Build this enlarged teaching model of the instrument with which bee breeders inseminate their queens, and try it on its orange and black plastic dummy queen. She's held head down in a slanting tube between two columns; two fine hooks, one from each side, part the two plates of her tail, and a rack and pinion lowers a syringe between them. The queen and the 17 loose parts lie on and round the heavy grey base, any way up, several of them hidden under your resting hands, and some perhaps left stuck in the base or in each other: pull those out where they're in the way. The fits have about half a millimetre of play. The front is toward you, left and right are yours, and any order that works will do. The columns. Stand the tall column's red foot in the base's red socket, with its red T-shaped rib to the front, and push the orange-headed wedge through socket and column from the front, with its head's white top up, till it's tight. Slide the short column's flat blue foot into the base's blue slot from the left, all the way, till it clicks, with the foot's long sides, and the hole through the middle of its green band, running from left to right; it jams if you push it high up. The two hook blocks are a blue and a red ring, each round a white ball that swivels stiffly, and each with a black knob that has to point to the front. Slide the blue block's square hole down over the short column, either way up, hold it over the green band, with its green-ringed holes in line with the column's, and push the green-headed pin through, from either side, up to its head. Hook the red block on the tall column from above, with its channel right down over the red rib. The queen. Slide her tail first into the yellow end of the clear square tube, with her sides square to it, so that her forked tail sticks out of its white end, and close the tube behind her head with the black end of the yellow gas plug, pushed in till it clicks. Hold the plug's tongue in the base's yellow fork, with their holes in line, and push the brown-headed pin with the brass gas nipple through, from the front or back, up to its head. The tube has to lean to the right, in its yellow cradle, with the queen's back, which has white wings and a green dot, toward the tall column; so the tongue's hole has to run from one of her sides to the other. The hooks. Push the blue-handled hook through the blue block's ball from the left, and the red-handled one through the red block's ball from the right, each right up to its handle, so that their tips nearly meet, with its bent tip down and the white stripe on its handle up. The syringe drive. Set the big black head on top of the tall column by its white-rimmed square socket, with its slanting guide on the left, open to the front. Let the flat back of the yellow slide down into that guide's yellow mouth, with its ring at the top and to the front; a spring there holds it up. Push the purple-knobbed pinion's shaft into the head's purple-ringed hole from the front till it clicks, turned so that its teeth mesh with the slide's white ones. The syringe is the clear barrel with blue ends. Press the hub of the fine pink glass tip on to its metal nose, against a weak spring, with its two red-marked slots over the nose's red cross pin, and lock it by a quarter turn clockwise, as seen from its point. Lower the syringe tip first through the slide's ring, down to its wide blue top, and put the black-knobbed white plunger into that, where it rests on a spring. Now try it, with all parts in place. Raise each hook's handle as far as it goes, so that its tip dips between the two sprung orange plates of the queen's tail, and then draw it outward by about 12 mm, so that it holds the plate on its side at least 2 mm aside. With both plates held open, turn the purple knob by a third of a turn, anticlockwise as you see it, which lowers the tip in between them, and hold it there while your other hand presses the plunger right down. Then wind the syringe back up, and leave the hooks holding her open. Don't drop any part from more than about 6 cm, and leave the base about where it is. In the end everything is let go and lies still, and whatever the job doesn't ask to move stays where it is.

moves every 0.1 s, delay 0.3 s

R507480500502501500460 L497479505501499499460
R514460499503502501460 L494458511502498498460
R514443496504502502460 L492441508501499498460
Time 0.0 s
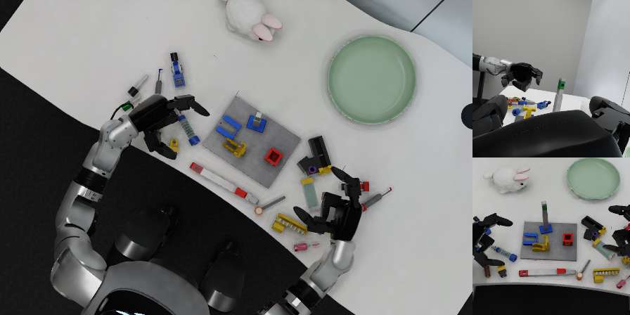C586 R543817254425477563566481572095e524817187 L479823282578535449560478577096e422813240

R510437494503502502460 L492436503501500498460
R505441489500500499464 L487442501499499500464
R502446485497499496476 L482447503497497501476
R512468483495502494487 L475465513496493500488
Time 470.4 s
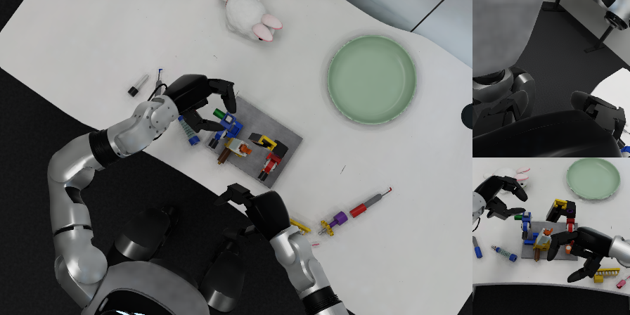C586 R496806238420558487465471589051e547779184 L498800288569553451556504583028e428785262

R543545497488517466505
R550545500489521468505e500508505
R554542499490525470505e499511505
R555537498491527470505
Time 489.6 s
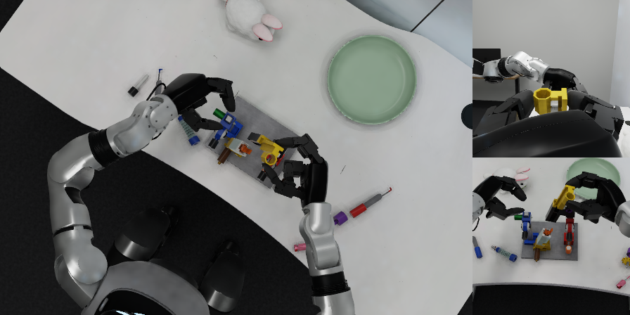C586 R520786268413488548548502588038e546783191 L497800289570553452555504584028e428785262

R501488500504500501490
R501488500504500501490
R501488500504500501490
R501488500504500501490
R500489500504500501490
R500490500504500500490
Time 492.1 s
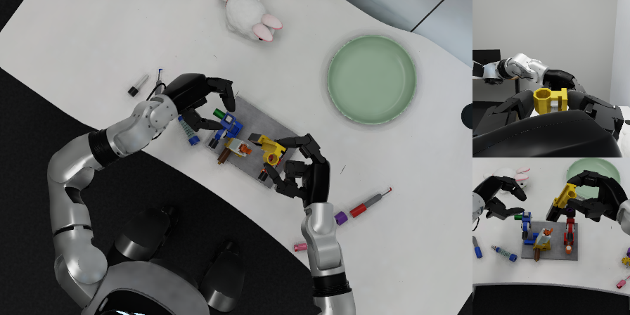C586 R520784269413486548548501588038e546782191 L497800289570553452555504584028e428785262

R500504501
R500503500
R500503500
R500503500
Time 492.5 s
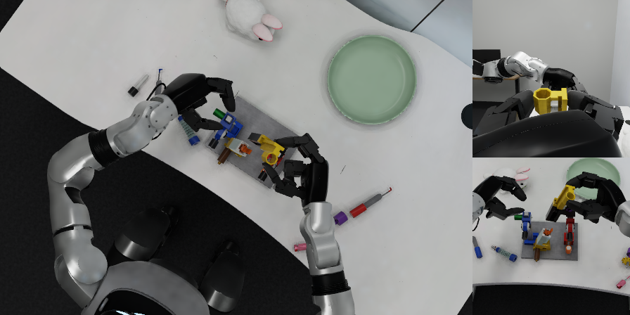C586 R519785269413486547548500588038e546783192 L497800289570553452555504584028e428785262

R500503500
R500503500
R500503500
R500502500
R500502500
R500502500
R500502500
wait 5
R500503500
R499505501
R498506501499500499490
R498507501
R499506500
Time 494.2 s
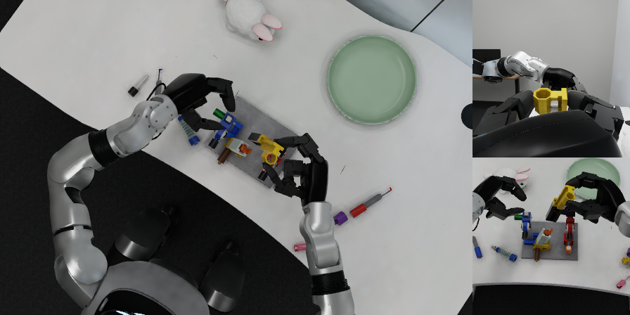C586 R519785269413486547548499588038e546783192 L497800289570553452555504584028e428785262

R500506500
R500506500
R500506500
R500506500
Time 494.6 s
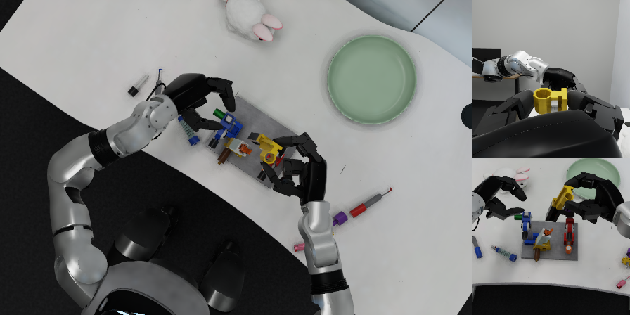C586 R519785269413486547548498588038e546783192 L497800289570553452555504584028e428785262

R500506500
R500506500
R500506500
R500506500
R500506500
R500506500
R500506500
R500506499
R500504499
R501502498
R502500498498500499490
R502498497
R502496497
R502488498
R501487499503500501490
R500487499503499501490
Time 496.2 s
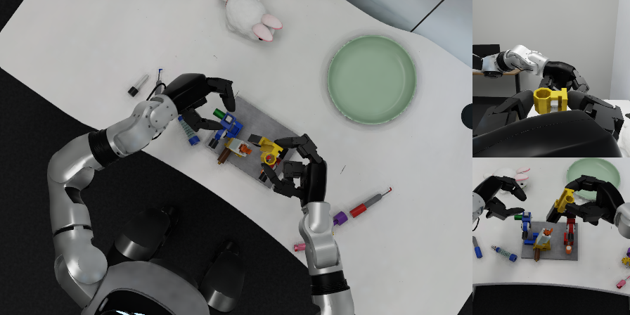C586 R519787269413490548548501588038e546783192 L497800289570553452555504584028e428785262

R500487499504499501490
R500487499504499501490
R500487500504499501490
R500487500504499501490
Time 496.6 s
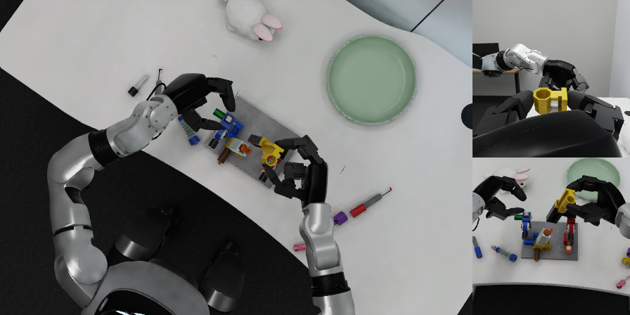C586 R519787268413491549549502587038e546782191 L497800289570553452555504584028e428785262

R500488500504499501490
R499489500504499501490
R499493500503500501490
R499496500
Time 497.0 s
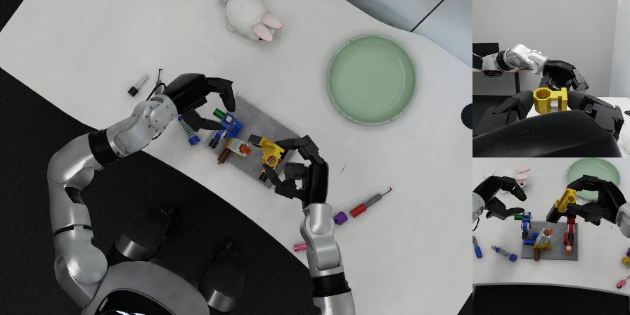C586 R520786268413491548548502588038e546782191 L497800289570553452555504584028e428785262

R499497500
hold
R499501501
R499503501
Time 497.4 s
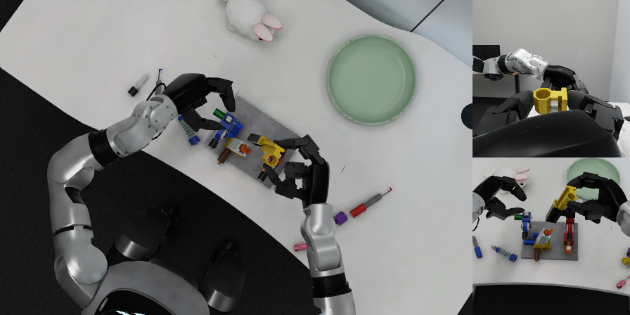C586 R520785268413489548548500588038e546782191 L497800289570553452555504584028e428785262

R499505501
R499507501
R499508501
R499510501
R499509501
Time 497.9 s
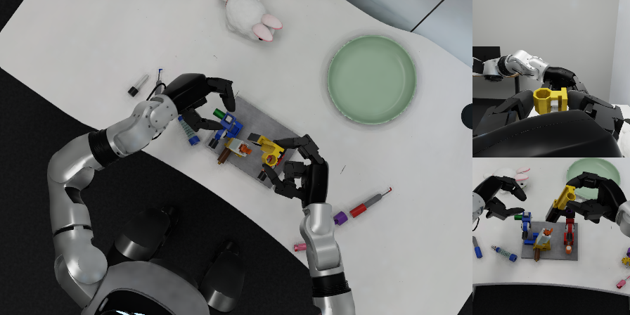C586 R519784268413487548548499588038e546782191 L497800289570553452555504584028e428785262

R500509501
R500509500
R500509500497500498490
R500509500497500498490
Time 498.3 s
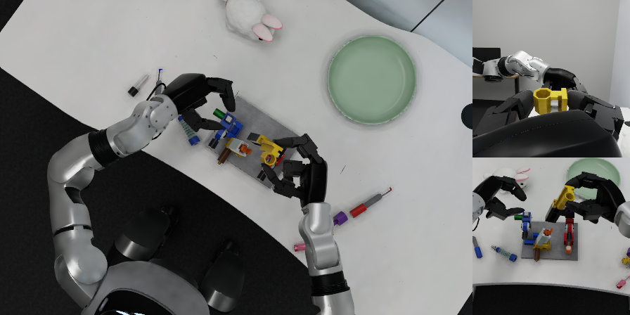C586 R519785269413486547548498588038e546783191 L497800289570553452555504584028e428785262

R500509500497500498490
R500509500
R501508500
R500508500
R500507500
